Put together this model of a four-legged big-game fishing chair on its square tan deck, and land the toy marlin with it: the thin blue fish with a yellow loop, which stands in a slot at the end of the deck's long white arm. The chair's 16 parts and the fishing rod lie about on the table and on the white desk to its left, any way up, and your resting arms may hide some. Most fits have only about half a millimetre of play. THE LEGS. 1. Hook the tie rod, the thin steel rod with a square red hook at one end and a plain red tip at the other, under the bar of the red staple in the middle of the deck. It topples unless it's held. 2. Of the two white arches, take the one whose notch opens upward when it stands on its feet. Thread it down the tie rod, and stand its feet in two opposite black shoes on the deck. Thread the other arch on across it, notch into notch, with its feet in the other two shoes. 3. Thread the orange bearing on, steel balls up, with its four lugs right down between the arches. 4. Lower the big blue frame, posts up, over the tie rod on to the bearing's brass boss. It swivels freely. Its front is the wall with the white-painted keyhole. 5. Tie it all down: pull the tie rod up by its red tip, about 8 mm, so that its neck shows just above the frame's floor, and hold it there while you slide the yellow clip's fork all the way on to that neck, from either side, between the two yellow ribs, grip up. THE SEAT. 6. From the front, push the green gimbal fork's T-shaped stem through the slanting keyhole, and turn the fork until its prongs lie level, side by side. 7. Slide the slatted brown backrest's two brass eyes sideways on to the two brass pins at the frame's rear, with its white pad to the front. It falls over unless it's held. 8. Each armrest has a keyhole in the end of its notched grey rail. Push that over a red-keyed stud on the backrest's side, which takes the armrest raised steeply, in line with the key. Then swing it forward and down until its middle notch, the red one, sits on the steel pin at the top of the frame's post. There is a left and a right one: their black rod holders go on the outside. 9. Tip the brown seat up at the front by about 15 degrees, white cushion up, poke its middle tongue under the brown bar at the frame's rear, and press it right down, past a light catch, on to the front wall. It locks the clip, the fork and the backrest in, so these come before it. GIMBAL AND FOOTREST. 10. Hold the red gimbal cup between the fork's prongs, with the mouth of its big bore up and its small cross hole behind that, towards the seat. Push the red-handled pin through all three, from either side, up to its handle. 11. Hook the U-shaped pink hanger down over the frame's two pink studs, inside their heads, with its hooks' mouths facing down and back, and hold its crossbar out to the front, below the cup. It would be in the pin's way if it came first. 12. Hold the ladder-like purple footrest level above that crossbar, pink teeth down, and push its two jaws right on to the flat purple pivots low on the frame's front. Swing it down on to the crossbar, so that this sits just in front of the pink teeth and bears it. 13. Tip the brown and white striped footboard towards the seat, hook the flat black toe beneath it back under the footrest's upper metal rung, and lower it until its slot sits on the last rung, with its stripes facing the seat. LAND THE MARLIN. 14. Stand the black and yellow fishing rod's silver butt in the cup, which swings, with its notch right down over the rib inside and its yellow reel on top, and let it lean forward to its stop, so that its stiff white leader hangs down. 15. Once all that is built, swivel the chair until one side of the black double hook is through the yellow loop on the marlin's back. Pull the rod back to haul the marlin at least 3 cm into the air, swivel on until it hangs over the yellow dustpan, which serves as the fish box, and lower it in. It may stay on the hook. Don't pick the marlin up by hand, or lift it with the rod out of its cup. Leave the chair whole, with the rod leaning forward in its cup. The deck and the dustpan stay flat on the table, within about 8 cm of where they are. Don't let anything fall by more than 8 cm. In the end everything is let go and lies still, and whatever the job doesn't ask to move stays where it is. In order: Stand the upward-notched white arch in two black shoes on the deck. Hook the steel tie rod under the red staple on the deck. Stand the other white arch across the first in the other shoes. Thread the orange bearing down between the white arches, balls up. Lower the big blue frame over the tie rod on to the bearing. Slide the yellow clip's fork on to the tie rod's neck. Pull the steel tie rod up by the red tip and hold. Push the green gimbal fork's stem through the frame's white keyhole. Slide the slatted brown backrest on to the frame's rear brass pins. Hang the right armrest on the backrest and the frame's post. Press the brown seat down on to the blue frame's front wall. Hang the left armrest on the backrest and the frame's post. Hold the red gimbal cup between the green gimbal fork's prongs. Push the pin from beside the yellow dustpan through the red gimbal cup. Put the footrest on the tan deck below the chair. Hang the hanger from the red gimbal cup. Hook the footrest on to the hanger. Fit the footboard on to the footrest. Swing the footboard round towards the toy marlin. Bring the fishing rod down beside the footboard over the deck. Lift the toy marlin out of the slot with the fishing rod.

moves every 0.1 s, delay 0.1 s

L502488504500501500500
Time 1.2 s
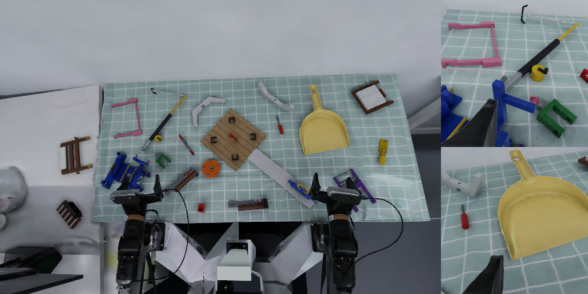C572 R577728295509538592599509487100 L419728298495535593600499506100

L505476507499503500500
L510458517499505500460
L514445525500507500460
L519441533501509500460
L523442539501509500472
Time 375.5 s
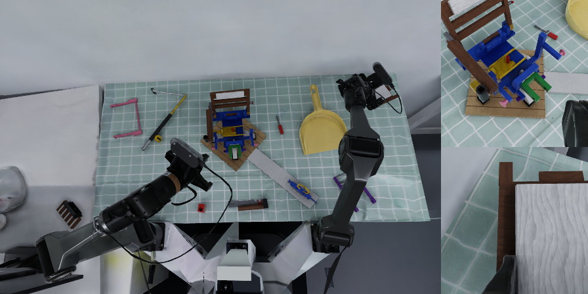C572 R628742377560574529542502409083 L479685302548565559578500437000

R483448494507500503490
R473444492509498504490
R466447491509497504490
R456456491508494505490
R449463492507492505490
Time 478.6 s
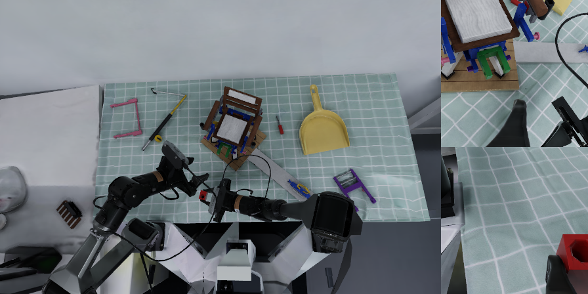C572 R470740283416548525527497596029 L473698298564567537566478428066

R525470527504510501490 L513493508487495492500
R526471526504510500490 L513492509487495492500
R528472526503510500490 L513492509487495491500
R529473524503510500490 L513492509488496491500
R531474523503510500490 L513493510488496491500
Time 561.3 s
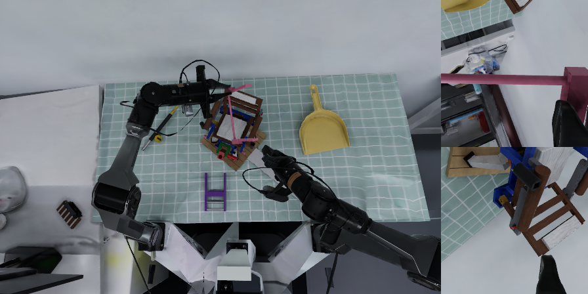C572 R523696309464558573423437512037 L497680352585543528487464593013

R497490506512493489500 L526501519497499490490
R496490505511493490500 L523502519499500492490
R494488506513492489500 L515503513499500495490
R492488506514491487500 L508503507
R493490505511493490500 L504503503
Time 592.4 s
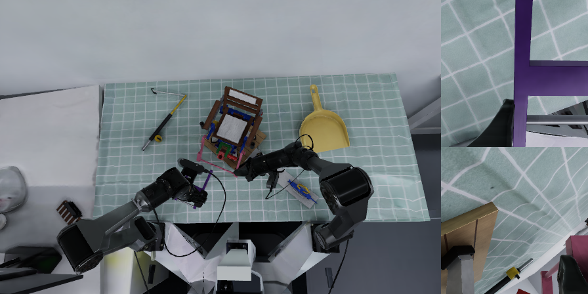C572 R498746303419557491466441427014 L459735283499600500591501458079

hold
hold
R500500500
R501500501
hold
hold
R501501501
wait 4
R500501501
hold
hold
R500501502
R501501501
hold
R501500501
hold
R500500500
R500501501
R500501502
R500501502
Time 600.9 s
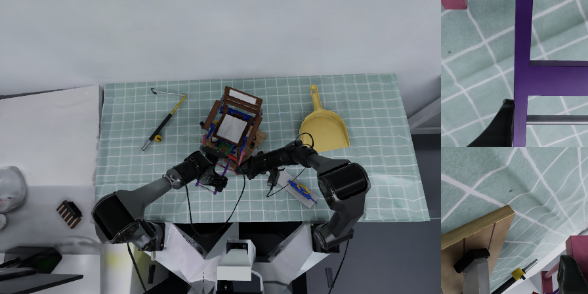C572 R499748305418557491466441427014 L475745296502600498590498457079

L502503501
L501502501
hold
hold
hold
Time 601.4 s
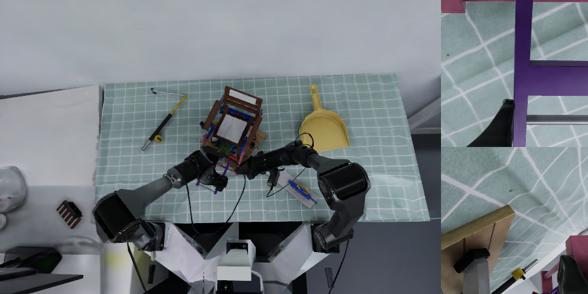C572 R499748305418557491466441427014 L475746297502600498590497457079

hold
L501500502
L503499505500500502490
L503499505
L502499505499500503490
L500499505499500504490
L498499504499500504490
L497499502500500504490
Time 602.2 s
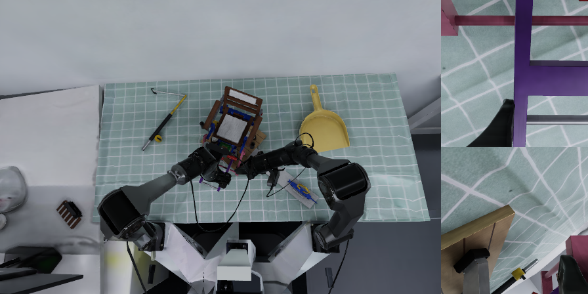C572 R499748305418557491466441427014 L478746299502600498590497457079

L496500500500500503490
L496500500
L496499500
L496499500
L496499500
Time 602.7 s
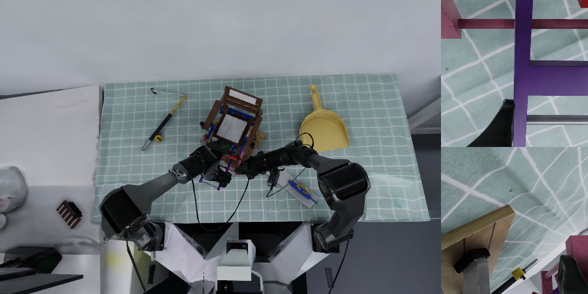C572 R499748305418557491466441427014 L478746300500600498590499457079

L497500499
L499500499
hold
hold
L499500500
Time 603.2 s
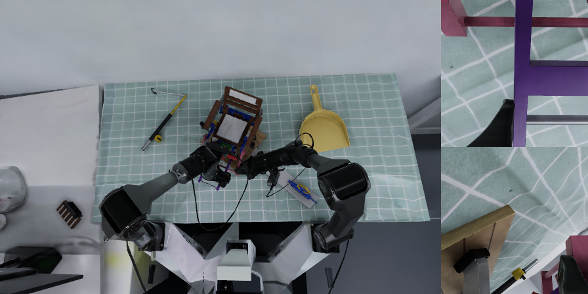C572 R499748305418557491466441427014 L477746300499600498590500457079

L499500501
L500499502
L500499503
L501499502
L501500502
L501501501
L502501501
L501502502
L501502502
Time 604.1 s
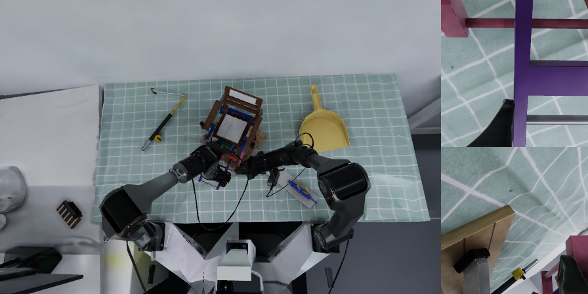C572 R499748305418557491466441427014 L477746300499600498590500457079

L501501503
L501501503
L501500503
L501499503
L501499503
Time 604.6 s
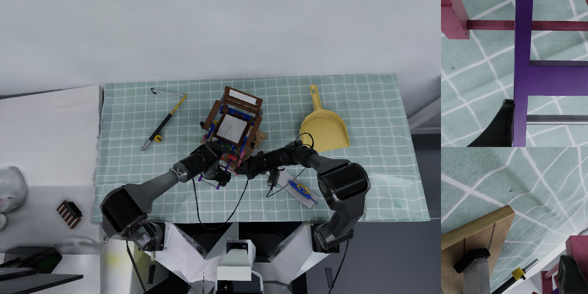C572 R499748305418557491466441427014 L477746301499600498591500458079

L502499502
hold
L502501500
L501502500
L501502501
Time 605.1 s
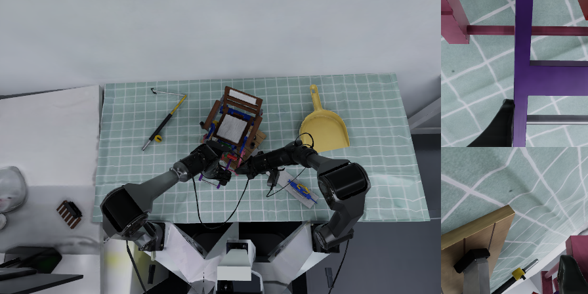C572 R499748305418557491466441427014 L478745301499600498591500458079

L501501503
L501501504
L501501503
L501501503
L501502502
L501502502
L501502502
hold
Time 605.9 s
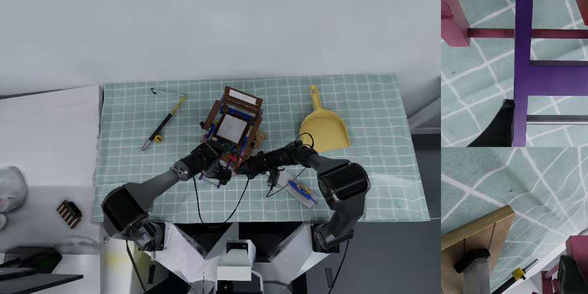C572 R499748305418557491466441427014 L478745302499600498590500457079

hold
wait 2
L501501501
L501501503
L502501504
L502501504
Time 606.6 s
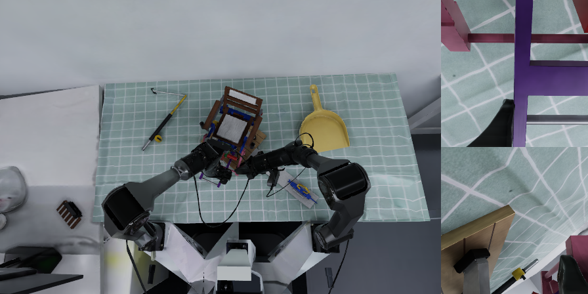C572 R499748305418557491466441427014 L478745303499600498590500457079

L502501504
L501501503
hold
hold
hold
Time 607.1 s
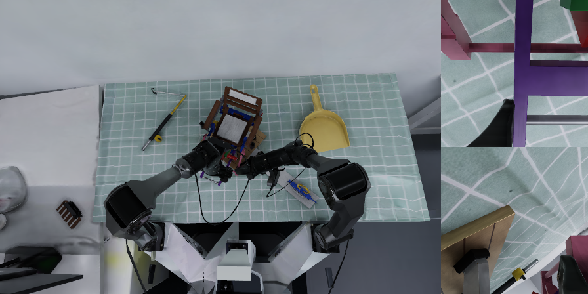C572 R499748305418557491466441427014 L479745304499600498590500457079

hold
L501504501503500498490
L501508501507500497490
L501511501510500495490
L501512501512500494490
L501511501513500494490
L502511502514500494490
R500501502502501500490 L502510501512499494490
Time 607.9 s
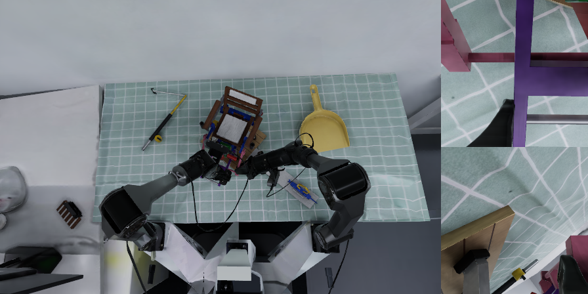C572 R499748305418557491466441427014 L478750304504599511590501456079

R500502503504501499490 L502508501510499495490
R500503504506501498490 L502506501509499495490
R502503506507501497490 L502506501508499495490
R502502506507501497490 L502506501508499495490
R502502506507501497490 L502505501508499495490
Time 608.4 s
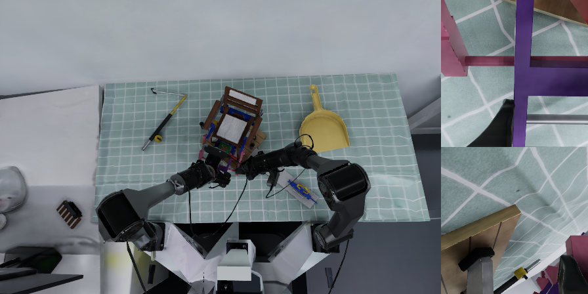C572 R499749306420559495465445424014 L479753305510596524590501457079

R502502506507501497490 L502505501508499495490
R502502506506501497490 L502505501508500495490
R502501505505501498490 L501503501505500496490
R501500503503501499490 L501501500503500497490
R501500503
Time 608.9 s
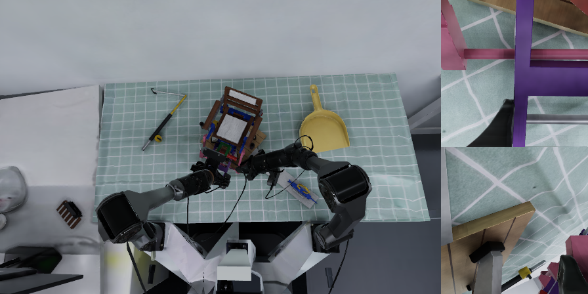C572 R500750307421562498463451421014 L479755306514594532590502457079

R501499502 L501499498
R501499502 L501499498
R501499502 L501499498
L501499498
hold
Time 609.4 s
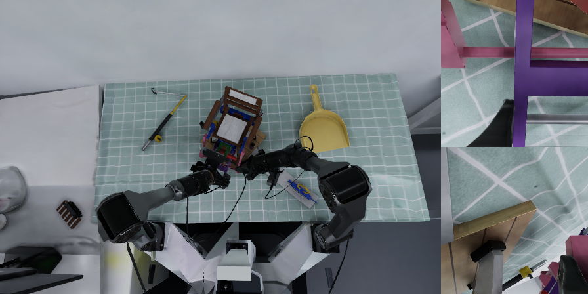C572 R500750308421562499463452421014 L479756306515593533590501457079

hold
hold
hold
hold
L500499500500500500514
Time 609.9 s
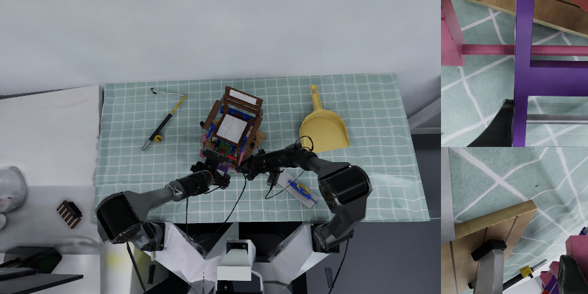C572 R500750308421562499463452421014 L479756306515593533590500457079

L500499500500500500514
L500499500500500500512
hold
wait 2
L499496498
L498492497
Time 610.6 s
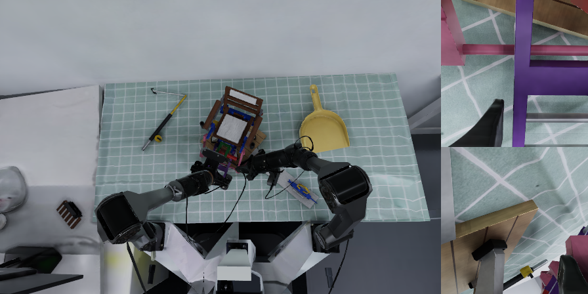C572 R500750308421562500463452421014 L479755306516593533590500457092

R499500500500500500514 L495482493
R499500500500500500514 L494477490
R500500500500500500512 L495480490
R504497500 L498488494
R508494500 L501494498
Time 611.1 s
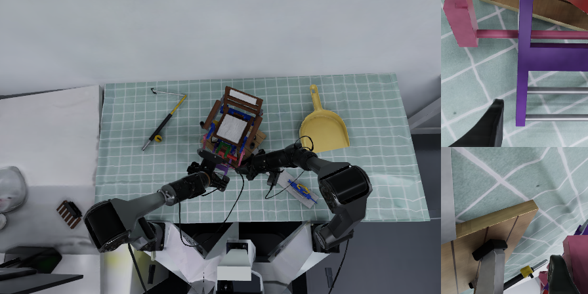C572 R500749308421562500463452420026 L477749303515593533590501457092

R511492499 L503496500
R512492498 L503497501
R511493497 L503497501
R510493497 L503497501
R509494496 L502497501
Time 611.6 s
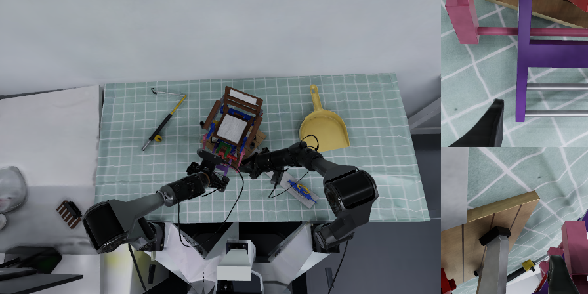C572 R504746309422562501462453420026 L477748303515593533590501457092

R508494496 L501498500
R508495496
R507496496
R504498496
R502499496
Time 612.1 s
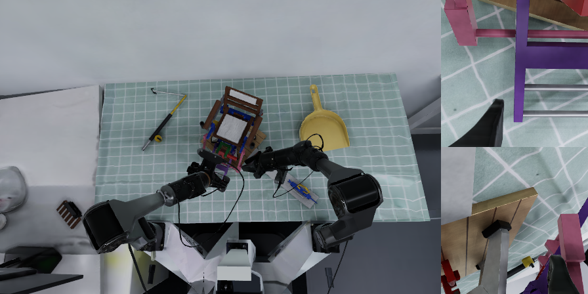C572 R506744309422562501462453420026 L478748303515593533590501457092

R502500496
R502500497
R501500497
R501500497
hold
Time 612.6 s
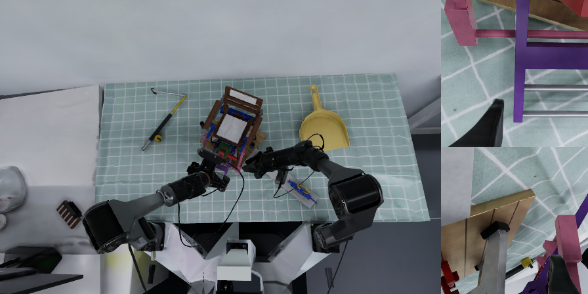C572 R506744308421562500462453420026 L478748303515593533590501457092

hold
hold
hold
R503496499503498500500 L492494501500496500500
R505493499506495499500 L483487502499492500500
R506492498509492499500 L470486505498486501493
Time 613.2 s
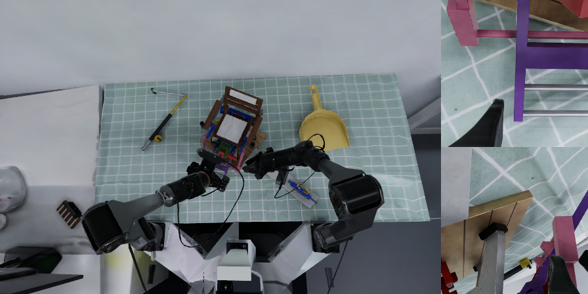C572 R507744307421562500463453420026 L477746303515593534591500458092

R506492497512490498500 L460488508496482501493
R503494498510492499500 L466493507497485501495
R503494498513490499500 L464496505496483501500
R504494498516488498500 L460498504495481501500
R503495499513490498500 L467501502495485501500
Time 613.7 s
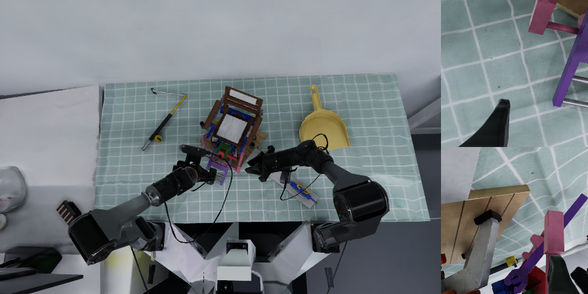C572 R509741306423564499473467410026 L464740307508594533598499480085

R503495498514489498500 L465503500495484501500
R503495498516488497500 L462503500494482501500
R504494498520485497500 L456502500494478501500
R504494498521484496500 L455503498494477500500
R504495498522484496500 L456503496494476500500
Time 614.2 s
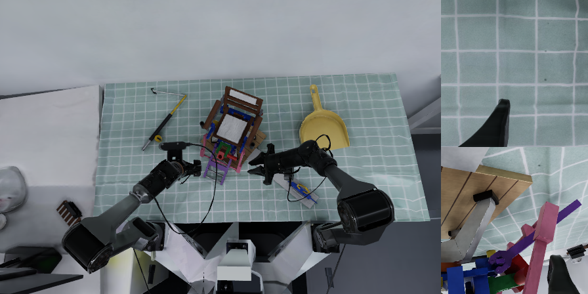C572 R511738305425566500488487402026 L449739308500596529600498507085

R504495499522484496500 L458503496494476499500
R503496499522484496500 L459503495494475499500
R503496499522484495500 L460503495494475499500
R503496499522484495500 L462503494495475499500
R503495500522484495500 L463502494495475498500
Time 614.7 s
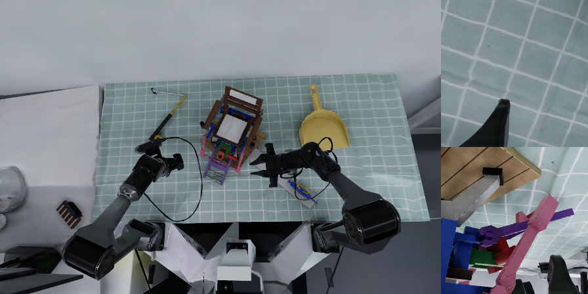C572 R513735303428569502510513401026 L434739309493597522592497539085

R503495501522483495500 L464501495496475498500
R502495501522483495500 L464501495496475498500
R502494502523483495500 L465499497497475499500
R502493503523484496500 L465498498498475499500
R502493503523484496500 L464498499498475499500
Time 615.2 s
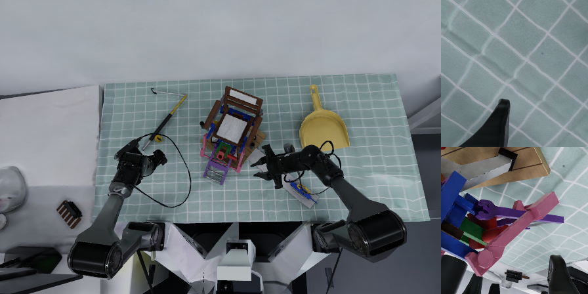C572 R514733302431572505532537413026 L420738308489598516574497567085

R502493503523484495500 L464499498497475499500
R502494503521484495500 L465500498497476499500
R502495503519486496500 L469501497497479499500
R501495504517488496500 L474502497498482500500
R500495504515490497500 L479502497498485500500
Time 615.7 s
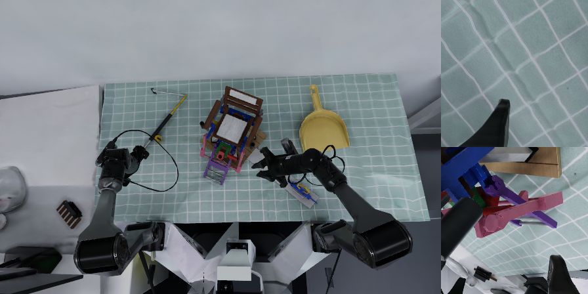C572 R515731301433574508549552430026 L408736308486598511553498585085

R500496504512492497500 L482503497498488500500
R500496505510494498500 L485503497498490500500
R499497505509495498500 L486503497498491500500
R499496505509495499500 L487503497498492500500
R499496505509495499500 L488503497498493500500
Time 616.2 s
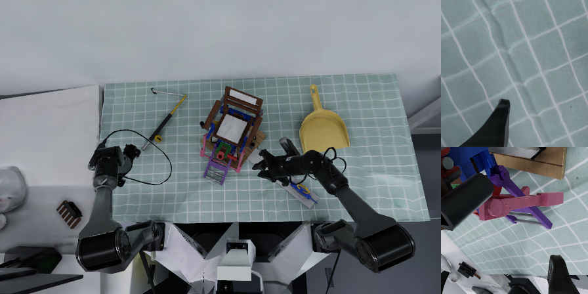C572 R516730301434575510556557441026 L402736308485598509540497592085

R499496505509495499500 L488503497498493500500
R499497505508496499500 L490503497498494500500
R499498505507498499500 L493503498498495500500
R499499505506499499500 L495503498498497500500
R499499505505499499500 L496503498498498500500
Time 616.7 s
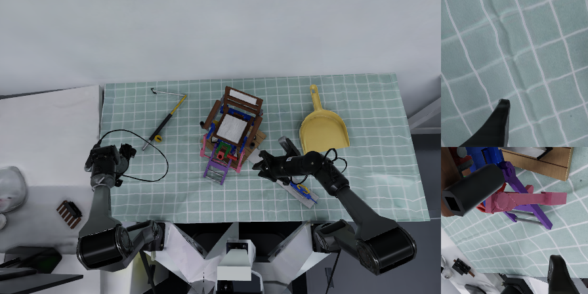C572 R516729301434574511559560446026 L399736307485598509536497593085

R499499505504499499500 L496504497498498500500
R499499504503499499500 L497504498
R499499503 L497503498
R499498503 L498502498
R499498502 L498501499
